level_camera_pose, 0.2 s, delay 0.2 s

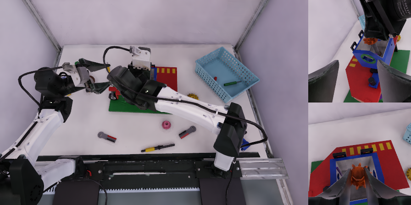R -32 560 440, 17 24 96, 98 -1 -17, 20. L -162 527 400, 92 -8 38, 38 39 -84, 59. Camera 837, 1 88 47, 100 -1 0
R492640360517524596598499483020 L459632350592492538538539416059

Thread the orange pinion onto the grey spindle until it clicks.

R492643360517524596599500483000 L459632350592492538538539416060
